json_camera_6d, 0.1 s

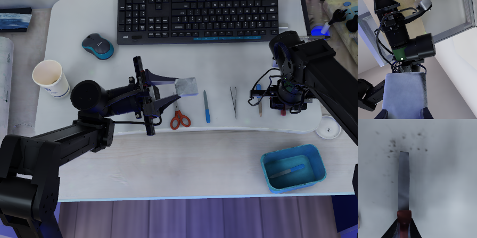R 249 -28 911, 8 32 95, 99 5 -10, 11. L 0 -65 803, 97 -20 -11, -19 -98 11, 29. Camera 864, -8 -41 -91
{"right": {"position": [0.249, -0.028, 0.911], "rotation": [0.078, -0.948, 0.310, 0.994, 0.050, -0.098], "gripper": 0.011}, "left": {"position": [0.000, -0.065, 0.803], "rotation": [0.129, 0.086, 0.988, -0.189, -0.976, 0.110], "gripper": 0.029}}

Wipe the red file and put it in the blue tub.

{"right": {"position": [0.245, -0.036, 0.894], "rotation": [-0.097, -0.966, 0.240, 0.995, -0.099, 0.004], "gripper": 0.000}, "left": {"position": [0.000, -0.065, 0.803], "rotation": [0.129, 0.086, 0.988, -0.190, -0.976, 0.110], "gripper": 0.000}}
